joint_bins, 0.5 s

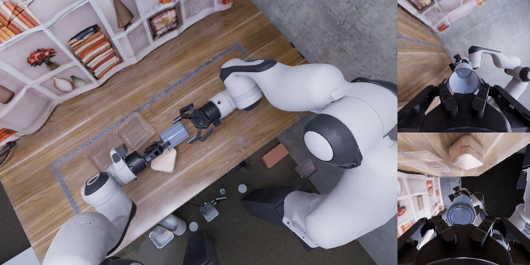R joints -12 29 9 -125 85 92 -18, 510 -25 197, 1 100 0, -100 1 1, 84. L joints 22 32 -18 -123 -79 95 44, 515 40 196, -1 -100 1, -45 1 89, 67. Camera 293 56 1042, 21 -15 -97, -59 -81 0

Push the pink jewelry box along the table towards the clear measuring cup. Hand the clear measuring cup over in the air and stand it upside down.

128 128 128 128 128 128 127 74 128 128 128 128 128 128 128 80
